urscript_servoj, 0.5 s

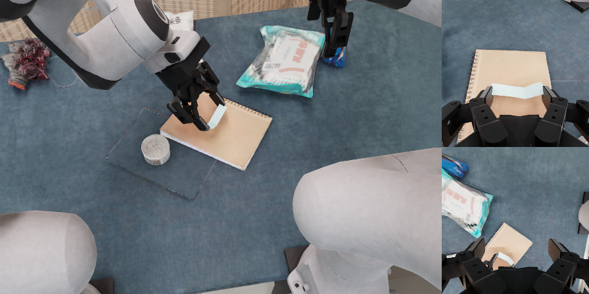R joints 0 -41 -1 -154 -1 112 45, 326 -256 303, -1 0 -100, -100 0 1, 85. L joints -3 24 -25 -132 -44 135 90, 366 -71 60, -40 -50 -77, -81 59 4, 65. Camera -200 5 852, 52 -9 -85, -17 -99 0
servoj([0.0030, -0.7176, -0.0122, -2.6842, -0.0150, 1.9553, 0.7865]) # right
rq_move(0) # right
servoj([-0.0478, 0.4108, -0.4290, -2.3001, -0.7598, 2.3485, 1.5739]) # left
rq_move(59) # left

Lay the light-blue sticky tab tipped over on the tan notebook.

servoj([-0.0542, 0.5057, -0.4287, -2.2562, -0.7622, 2.4147, 1.6361]) # left
rq_move(178) # left
